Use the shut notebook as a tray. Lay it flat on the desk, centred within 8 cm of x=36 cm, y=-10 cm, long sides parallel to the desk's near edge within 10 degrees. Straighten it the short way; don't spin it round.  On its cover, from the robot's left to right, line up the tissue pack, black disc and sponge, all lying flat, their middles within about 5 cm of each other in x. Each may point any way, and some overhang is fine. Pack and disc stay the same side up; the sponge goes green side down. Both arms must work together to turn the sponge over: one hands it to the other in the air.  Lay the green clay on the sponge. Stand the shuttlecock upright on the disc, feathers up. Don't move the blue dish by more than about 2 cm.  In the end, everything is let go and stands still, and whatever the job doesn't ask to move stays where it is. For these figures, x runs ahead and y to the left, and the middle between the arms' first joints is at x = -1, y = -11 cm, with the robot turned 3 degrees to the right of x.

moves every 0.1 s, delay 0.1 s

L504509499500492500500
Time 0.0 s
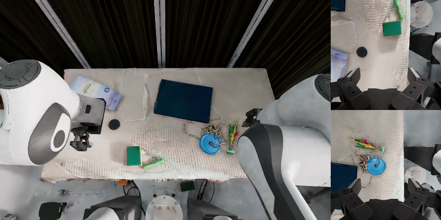C568 R567641282501600499495499400085e559558163 L441644290500600498495498400085e434557173

L509518499500484500500
L513527498500478500500
L515534497500475500500
L514537497500473500500
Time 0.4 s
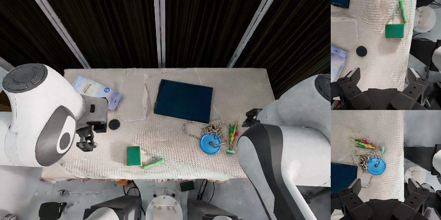C568 R567641282501600499495499400085e559558163 L443647290500600499509499400085e435557174

L513537497499472500500
L512537497499472500500
L512536497499471500500
L512536497500471500500
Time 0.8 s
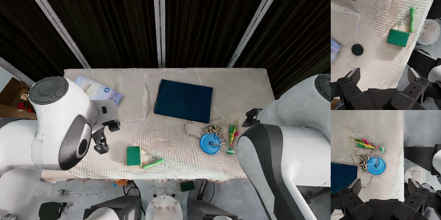C568 R567641282501600499495499400085e559558163 L448657289500600499537499407085e438556176

L513536497500471500500
L513536497500472500500
L512536497499472500500
L512536497499472500500
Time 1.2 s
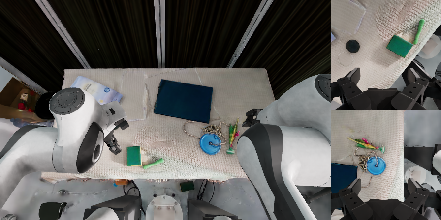C568 R567641282501600499495499400085e559558163 L452665288500600500558500419085e441555179

L512536497499471500500
L512537497499471500500
L512537497499471500500
L511537497499472500500
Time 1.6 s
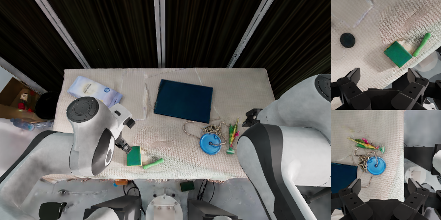C568 R567641282501600499495499400085e559558163 L456674288500600500578500437085e443553185

L511537496499472500500
L510537496499472500500
L510537496499471500500
L509537495499471500500
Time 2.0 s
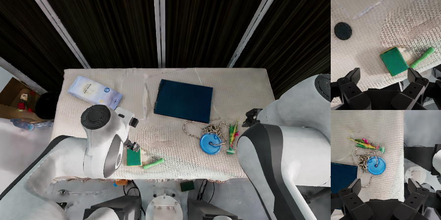C568 R567641282501600499495499400085e559558163 L460683287500600501592500460085e445552192

L509537495499471499500
L509538494499472499500
L508537494499473499500
L506529495499479499500
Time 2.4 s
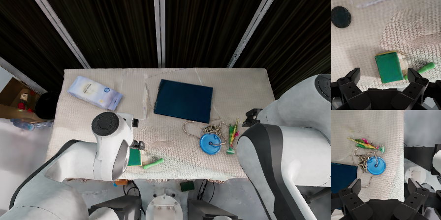C568 R567641282501600499495499400085e559558163 L463692286499600501599501486085e447551201

L504527496498484499500
L503524497499488499500
L502523497499491499500
L501521497499493500500
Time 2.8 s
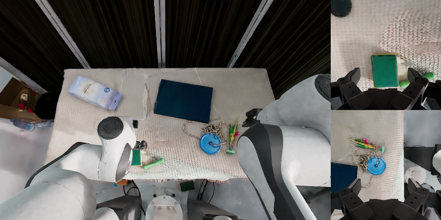C568 R567641282501600499495499400085e559558163 L464699285500600501600500503085e447551210

L500519497499494500500
L500518497499495500500
L501517497499495500500
L501516496499495500500
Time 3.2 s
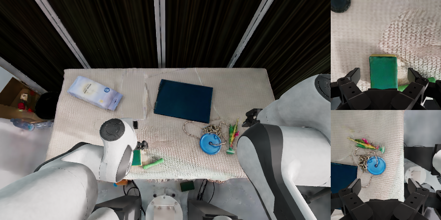C568 R567641282501600499495499400085e559558163 L465702285500600501600500507085e447551216

L501515496499495500500
L501512497499497500500
L501509497
L501507497
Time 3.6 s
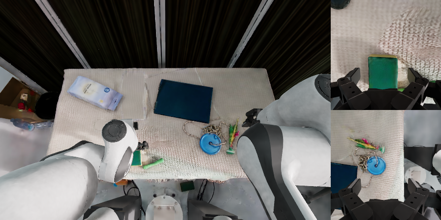C568 R567641282501600499495499400085e559558163 L465705285499600501600500509085e446551220

L501505498
L500504498
L500504498
L500504498
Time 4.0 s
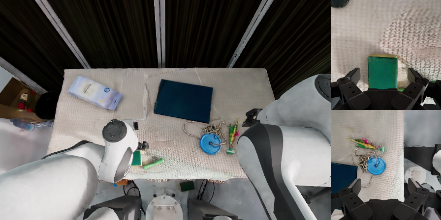C568 R567641282501600499495499400085e559558163 L465705285499600501600500510085e446551221

L500504498
L500503499
hold
hold
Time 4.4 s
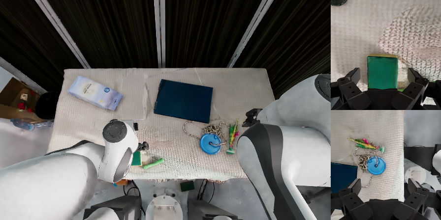C568 R567641282501600499495499400085e559558163 L465706284500600500599500511085e445551222

hold
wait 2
L499507502500503500500
L498516503500505500500
L498520502499504499500
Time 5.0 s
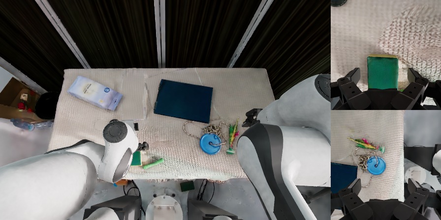C568 R567641282501600499495499400085e559558163 L465707285499600501600501508085e444552224

L500523500498502498500
L501522501498500497500
L502520502498499498500
L504515503
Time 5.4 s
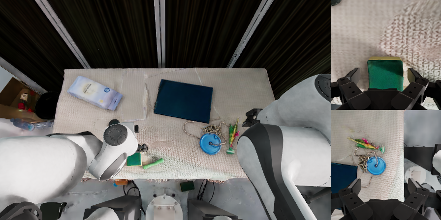C568 R567641282501600499495499400085e559558163 L463712284499600501600501505085e439554233

L505509503
L505504504499500500460
L503502504500500500460
L501501504500500500460
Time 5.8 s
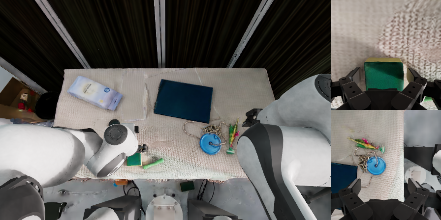C568 R567641282501600499495499400085e559558163 L464715284501600500600499506078e437556239

L501501503500500501460
L501500503500500501460
L501500502500500500460
L500501501500500500460
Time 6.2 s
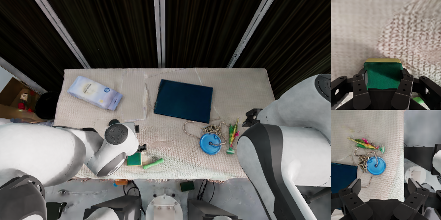C568 R567641282501600499495499400085e559558163 L464715285500600501600500506051e438556239

L499501500499500500460
L499501499499500500460
hold
hold
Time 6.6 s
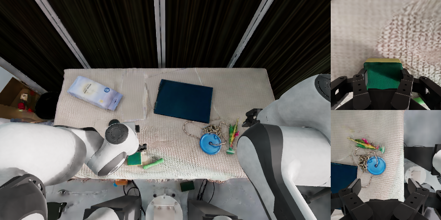C568 R567641282501600499495499400085e559558164 L465715285500600500600500506051e438556239

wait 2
R497504503496504504500 L501485501500500499490
R493507507492508508500 L504470503500501497490
R492508508491509509500 L502466503501502497490e532484440
R491511511488511512500 L504462507502503493490e535485437
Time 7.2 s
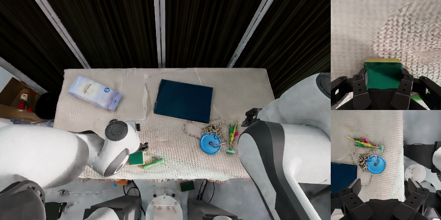C568 R566642282498600498492498400085e559557166 L468714286504600498600496508051e439555237

R489513512485513514500 L507461511503503489490e533487440
R487514514483515516500 L513463515504504484490e525490450
R487514515482516517500 L520465520504504480490e517493462
R486514517481516517500 L526467523505504478490
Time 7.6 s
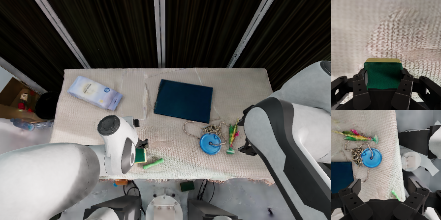C568 R563646285483598488481485403085e561553177 L470706288515599497599486509051e444552227

R486514517481516517500 L529469524505504478490
R486513517481516517500 L527473523504503480490
R486513517481516517500 L524475522504503480490
R486513518481516517500 L522477522503502480490
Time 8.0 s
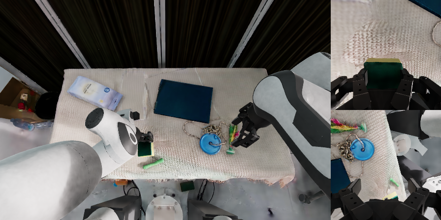C568 R560650289464591477471466411085e563550192 L480699294538593499592462507051e445552224

R487513518482516517500 L521478521503502480490
R487513518482516517500 L521479521503502480490
R487513518482516517500 L521481521503502480490
R487512518482516517500 L521482522503501480490
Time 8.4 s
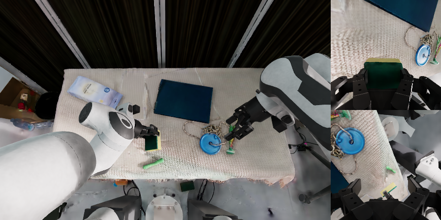C568 R555654293446579472464448423085e565550207 L489692299557582499582443505051e444552225

R488512518482516517500 L521483523502501480490
R488512518482515517500 L520484523502501479490
R488512518482515517500 L520484523502501479490
R488512519482515518500 L520485523502501479490
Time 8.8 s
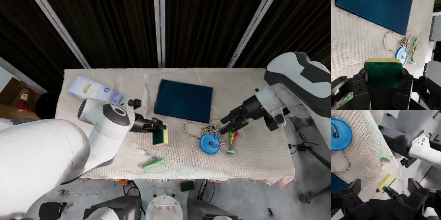C568 R552658297429564471463431438085e567553220 L497685304573569499569427503050e441553230

R488512519482515518500 L520485523502501479490
R489512519482515518500 L521485523502501479490
R489512519482515518500 L521485523502500479490
R488511519482515518500 L521485522502500479490
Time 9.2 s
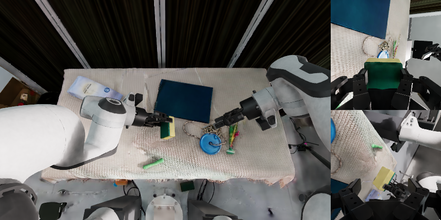C568 R548662302415546474468416455085e569557232 L505679310586551499551414502050e436555238

R487511520483515518500 L521486522501500479490
R486509520483515517500 L521486522501501479490
R485508519483515517500 L521486522502501479490e485522537
R489505514487510513500 L513492517502500485490e490517528
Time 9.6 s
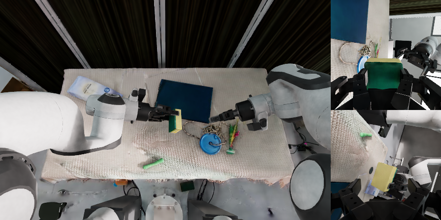C568 R543666307405526485478405476085e572563242 L514672316596529498529404502050e431560247

R488502513488510513500 L512495516502500486490
R487499513489509512500 L513495513501501488490
R486498513489509512500 L515494512501501488490
R489498509492507509500 L511497509501501492490
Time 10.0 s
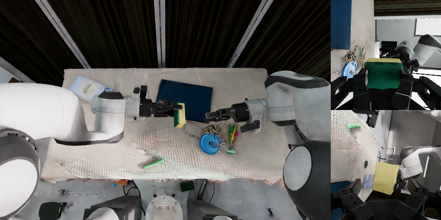C568 R540667310402516491485402486085e573566246 L517670320599516499516401501050e428564254

R489499507492506509500 L510499507501500493490
R490498505493506508500 L508499506502500494490
R490497505493506508500 L508499505502500494490
R490497504493505508500 L508499504502501494490
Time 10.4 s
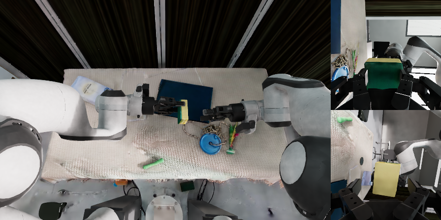C568 R537668313400509496491401493085e573567249 L521667323600507499507400501050e426568258

R490497503494505508500 L508499504501501495490
R490497503494505508500 L508499504501501495490
R491497503494505507500 L508499504501501495490
R494498502495504506500 L506500502501501497490
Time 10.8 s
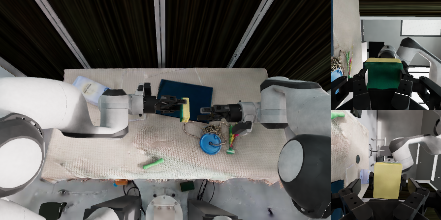C568 R534667314400505500495400496085e573568249 L522666324600502498502400501050e425570261

R497497501496503505500 L504502501
R498497500497502504500 L503503499
R499497500498502503500 L502503498
R498497500498502503500 L502503498
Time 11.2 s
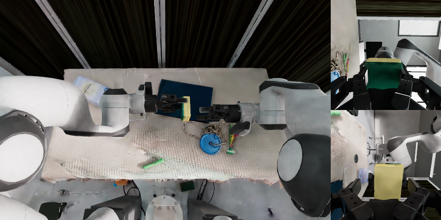C568 R534667315400503501497400498085e573568250 L523666325600499498499400501050e425571262

R498497499498501503500 L502503497
R498498499498501503500 L501503498
L500503499
L499502500
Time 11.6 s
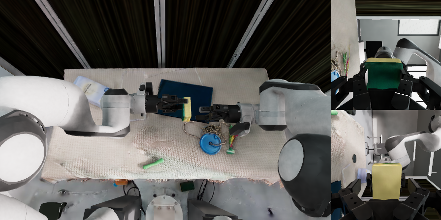C568 R533667315400501502499400500085e574569250 L524666324600499498499400501050e425571262

L499502500
hold
hold
hold
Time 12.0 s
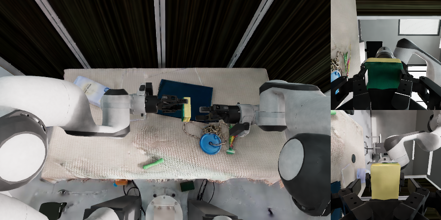C568 R533667315400500503500400500085e574569250 L524666324600500498500400500050e425571263

hold
R492499501
R484499501
R483500501
R482501500
R483502499
R485503500500500497500
